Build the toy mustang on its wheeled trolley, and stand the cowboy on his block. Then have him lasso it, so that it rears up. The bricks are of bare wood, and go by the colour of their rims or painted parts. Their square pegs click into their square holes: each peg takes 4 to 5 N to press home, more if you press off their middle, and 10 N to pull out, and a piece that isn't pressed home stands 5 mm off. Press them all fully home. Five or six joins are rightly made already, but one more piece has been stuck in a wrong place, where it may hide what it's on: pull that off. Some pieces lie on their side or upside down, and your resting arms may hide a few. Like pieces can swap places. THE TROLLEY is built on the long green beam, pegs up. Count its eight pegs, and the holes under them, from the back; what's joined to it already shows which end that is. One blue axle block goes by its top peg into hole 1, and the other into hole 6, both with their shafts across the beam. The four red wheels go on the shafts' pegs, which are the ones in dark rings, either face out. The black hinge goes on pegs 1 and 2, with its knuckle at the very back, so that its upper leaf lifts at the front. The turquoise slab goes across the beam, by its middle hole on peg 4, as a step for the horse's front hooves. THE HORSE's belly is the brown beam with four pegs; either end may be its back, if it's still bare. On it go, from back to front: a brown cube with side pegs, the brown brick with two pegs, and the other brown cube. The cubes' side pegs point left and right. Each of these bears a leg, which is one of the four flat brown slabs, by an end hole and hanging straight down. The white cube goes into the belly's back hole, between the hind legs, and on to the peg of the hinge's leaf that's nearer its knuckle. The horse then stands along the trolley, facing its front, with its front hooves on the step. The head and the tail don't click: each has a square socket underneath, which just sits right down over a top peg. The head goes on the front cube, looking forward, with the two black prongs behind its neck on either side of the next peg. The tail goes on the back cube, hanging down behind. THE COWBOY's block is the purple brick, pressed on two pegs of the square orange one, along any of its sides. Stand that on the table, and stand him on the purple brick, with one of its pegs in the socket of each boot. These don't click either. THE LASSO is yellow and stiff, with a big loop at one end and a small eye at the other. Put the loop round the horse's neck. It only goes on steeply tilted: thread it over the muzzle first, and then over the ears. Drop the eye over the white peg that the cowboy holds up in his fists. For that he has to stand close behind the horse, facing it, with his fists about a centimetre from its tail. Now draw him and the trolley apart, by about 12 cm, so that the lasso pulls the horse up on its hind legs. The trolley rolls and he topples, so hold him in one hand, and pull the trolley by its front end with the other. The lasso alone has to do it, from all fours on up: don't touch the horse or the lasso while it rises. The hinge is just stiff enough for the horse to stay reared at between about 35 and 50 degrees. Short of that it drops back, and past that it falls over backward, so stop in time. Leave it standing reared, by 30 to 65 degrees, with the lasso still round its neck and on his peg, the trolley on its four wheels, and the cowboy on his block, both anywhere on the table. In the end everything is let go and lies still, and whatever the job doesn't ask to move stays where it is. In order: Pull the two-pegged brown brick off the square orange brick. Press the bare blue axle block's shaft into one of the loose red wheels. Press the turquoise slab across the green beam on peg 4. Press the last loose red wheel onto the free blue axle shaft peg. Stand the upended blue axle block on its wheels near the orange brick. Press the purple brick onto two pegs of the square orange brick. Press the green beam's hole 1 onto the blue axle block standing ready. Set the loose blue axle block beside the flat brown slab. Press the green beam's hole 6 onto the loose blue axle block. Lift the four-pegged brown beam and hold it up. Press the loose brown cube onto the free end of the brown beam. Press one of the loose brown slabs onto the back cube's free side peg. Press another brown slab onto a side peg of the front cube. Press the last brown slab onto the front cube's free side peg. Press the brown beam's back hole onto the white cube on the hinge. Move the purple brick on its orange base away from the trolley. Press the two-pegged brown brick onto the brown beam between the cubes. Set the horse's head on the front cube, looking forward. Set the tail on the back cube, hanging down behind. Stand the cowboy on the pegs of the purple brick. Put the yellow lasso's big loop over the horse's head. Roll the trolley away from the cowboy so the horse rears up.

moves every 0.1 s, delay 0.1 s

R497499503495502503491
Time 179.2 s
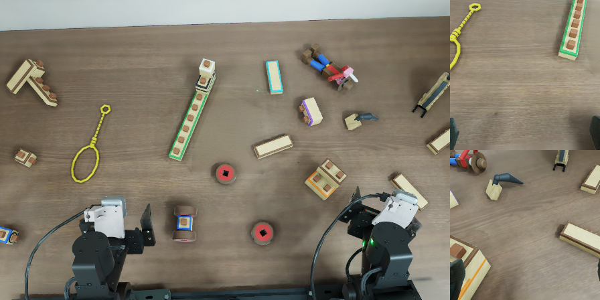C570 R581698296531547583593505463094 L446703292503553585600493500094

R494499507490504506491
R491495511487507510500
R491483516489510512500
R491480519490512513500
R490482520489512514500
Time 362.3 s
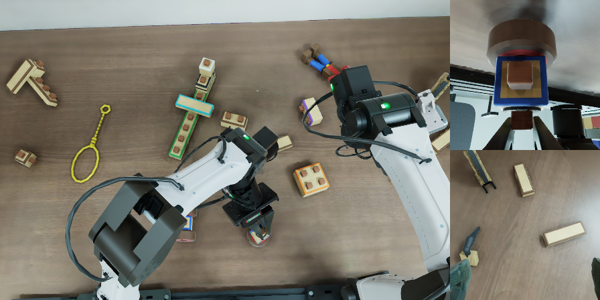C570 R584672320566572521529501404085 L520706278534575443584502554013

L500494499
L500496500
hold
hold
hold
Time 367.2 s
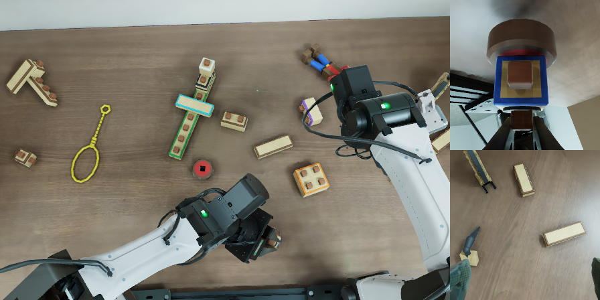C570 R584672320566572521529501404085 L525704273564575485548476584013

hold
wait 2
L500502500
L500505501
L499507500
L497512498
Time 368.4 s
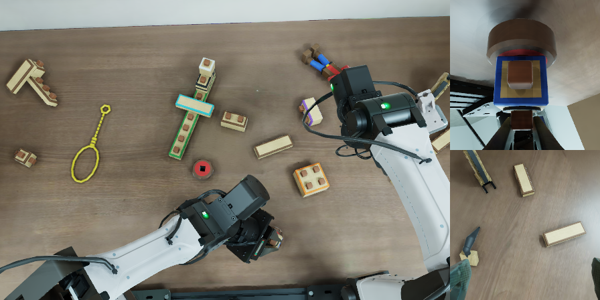C570 R584672320566572521529501404085 L526705274565574486548473584013

L497506498
L497506498
L497506498
L497506498
L497505498
L498503499
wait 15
L499503500499500501490
L499506499498500502490
L499507499
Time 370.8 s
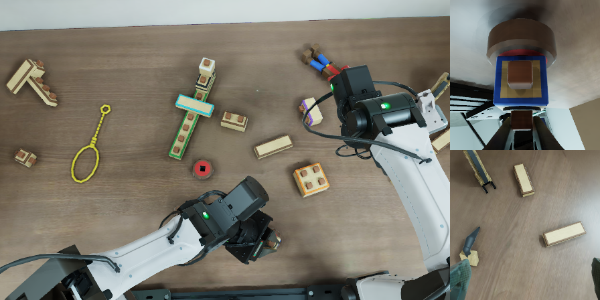C570 R584672320566572521529501404085 L526707273564575485549475584013

L499507499498500502490
L499507499
L499507499498500502490
L499506499
L499506499
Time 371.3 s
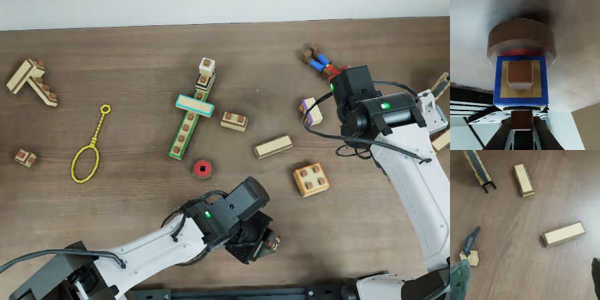C570 R584672320566572521529501404085 L525709273563576484549477584013

L499506499
L499506499
L499506499
L499506499
L499506499
L499506499
L504496500499501498490
L508486499500502494490
L509463506502505492490
L508440513503508492490
L506443528502511493490
L504454540501513492490
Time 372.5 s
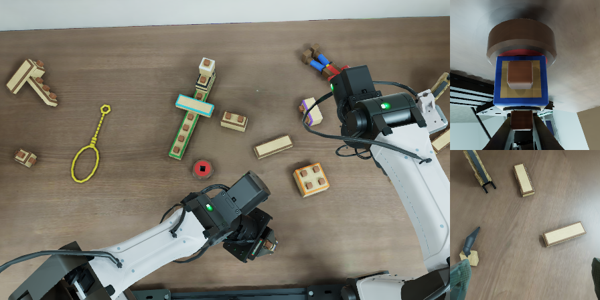C570 R584672320566572521529501404085 L524703273560577479553482583013

L497478541497515496490
L494494538494517499490
L494499536493517498490
L496500533495515496490
L498500526497512495490
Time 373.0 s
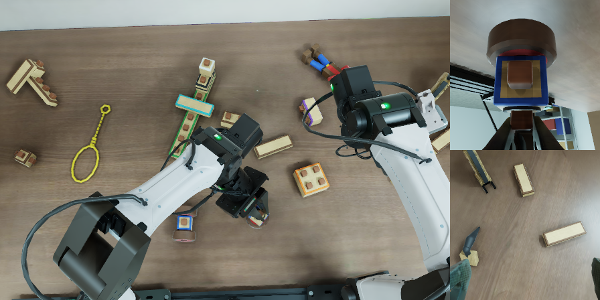C570 R584672320566572521529501404085 L518701288550577460564498577012

L502503519500509494490
L505504515501507494490
L504504511501504495490
L504504510500502496490
L504501510500501496490
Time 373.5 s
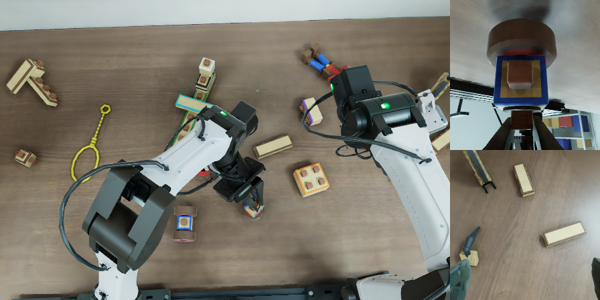C570 R584672320566572521529501404085 L517706293545575451572501569013

L504501510500501497490
L504500510500500497490
L504500509500500497490
L504500509
L504499509
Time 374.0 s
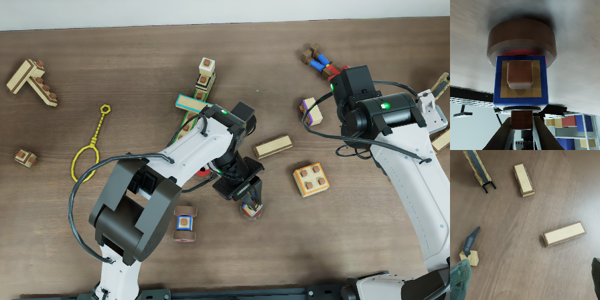C570 R584672320566572521529501404085 L516709294545574450573502568013

L505497508
L505497508
L504496508
L504496508
L505497508
L505496508
L505496508
L504497508
L504497507
L504496507
L504496507
L504496507
L504497507
L504497507
L504496507
L504496507
L504496507
L504496507
L504496507
L504497507
L504497507
